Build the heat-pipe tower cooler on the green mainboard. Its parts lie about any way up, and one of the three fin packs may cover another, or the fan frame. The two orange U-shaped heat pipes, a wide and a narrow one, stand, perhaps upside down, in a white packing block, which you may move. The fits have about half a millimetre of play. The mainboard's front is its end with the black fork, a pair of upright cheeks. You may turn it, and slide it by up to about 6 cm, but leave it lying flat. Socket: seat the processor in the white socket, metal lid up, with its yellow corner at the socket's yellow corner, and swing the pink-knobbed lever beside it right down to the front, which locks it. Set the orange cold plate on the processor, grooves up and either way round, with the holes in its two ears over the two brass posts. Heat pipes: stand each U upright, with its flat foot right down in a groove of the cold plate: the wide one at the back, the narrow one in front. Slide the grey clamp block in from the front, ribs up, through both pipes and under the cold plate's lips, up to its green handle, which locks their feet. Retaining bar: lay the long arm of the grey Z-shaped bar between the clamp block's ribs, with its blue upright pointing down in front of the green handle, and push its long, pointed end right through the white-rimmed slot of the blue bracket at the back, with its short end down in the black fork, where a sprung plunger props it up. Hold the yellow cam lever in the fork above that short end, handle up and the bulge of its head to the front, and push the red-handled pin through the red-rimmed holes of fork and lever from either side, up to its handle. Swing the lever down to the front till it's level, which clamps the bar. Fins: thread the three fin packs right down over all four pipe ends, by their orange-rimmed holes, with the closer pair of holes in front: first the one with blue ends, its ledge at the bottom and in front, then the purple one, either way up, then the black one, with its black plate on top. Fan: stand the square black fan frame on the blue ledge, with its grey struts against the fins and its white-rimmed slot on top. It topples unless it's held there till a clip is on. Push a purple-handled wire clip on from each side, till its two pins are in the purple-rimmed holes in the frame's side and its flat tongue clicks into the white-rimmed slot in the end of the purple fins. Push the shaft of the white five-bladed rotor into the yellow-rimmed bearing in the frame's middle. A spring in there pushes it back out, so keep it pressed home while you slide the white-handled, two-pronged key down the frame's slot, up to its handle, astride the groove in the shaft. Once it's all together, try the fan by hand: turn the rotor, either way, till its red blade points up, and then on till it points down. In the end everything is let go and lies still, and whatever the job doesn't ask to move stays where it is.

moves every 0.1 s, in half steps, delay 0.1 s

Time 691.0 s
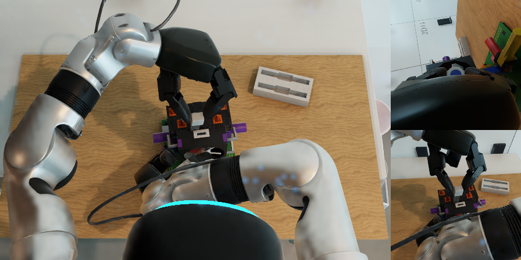C568 R501688316574524563472596495022e528640296 L499662326507585448599501514016e452637301

L508494504503500490490
L508496504502500493490
L507496502501500494490
L507494502
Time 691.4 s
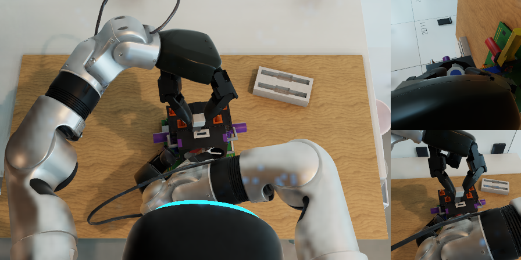C568 R502688316574524563473596495022e528640296 L499662326508586449599499514016e452638301

L507494502
L507494502
L507494502
L506494501
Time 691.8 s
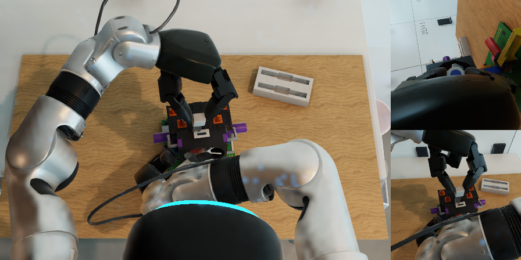C568 R502688316574524563473596495022e528640296 L499662326509586449599498514016e452638301

L506494501
L506494501
L506494501
L507490502498500494490
L508486501495500494490
L508488501495500494490
L507488499
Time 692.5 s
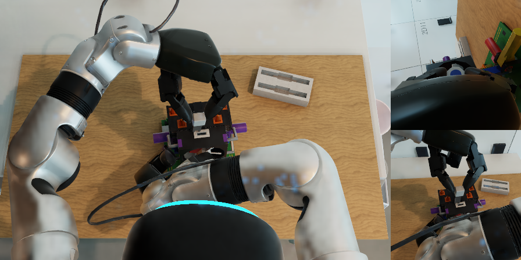C568 R502688316574524563473596495022e528640296 L499662326509585448599498515016e453638301

L507488499
L507488499
L507488499
L507488499
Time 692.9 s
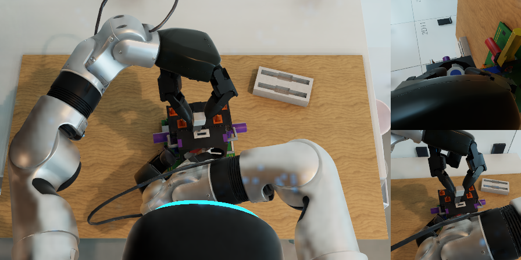C568 R502688316574524563473596495022e528640296 L499662326510584447599498515016e453638301

L507488499
L504488502
L502490503
L502492503
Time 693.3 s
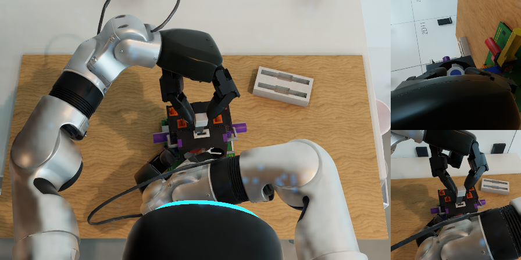C568 R502688316574524563473596495022e528640296 L500662326510584446599497514016e453638301

L501496502
hold
hold
hold
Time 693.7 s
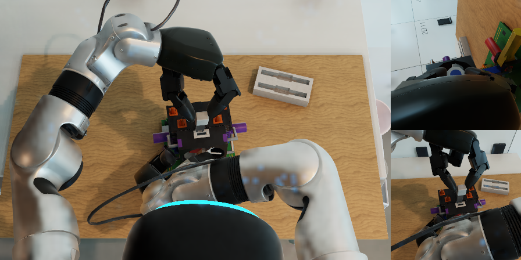C568 R502688316574524563473596495022e528640296 L500661326511584447599496514016e453638302

hold
L500504500
L500508500
L498512501
L497516500
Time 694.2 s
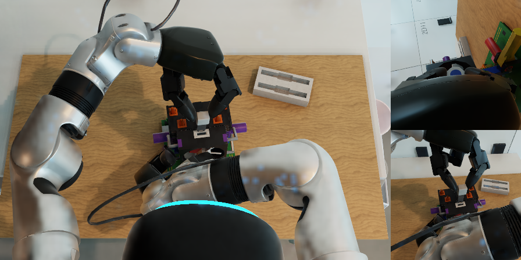C568 R502688316574524563473596495022e528640296 L501661326511584447599495514016e454638301

L497518500
L499518498
L499514498
L499512498
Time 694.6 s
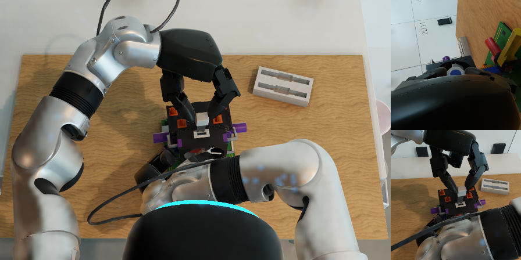C568 R502688316574524563473596495022e528640296 L500662326512584448599494514016e454639301

L499512498
L498512497
L499510498
L500510497
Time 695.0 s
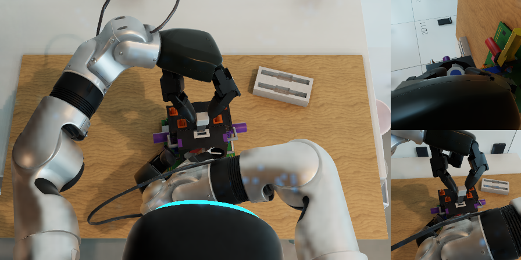C568 R502688316574524563473596495022e528640296 L500662326512584448599494514016e454639301

L498510497
L499510496
L500508497
L499504496
L501502494
L502498493
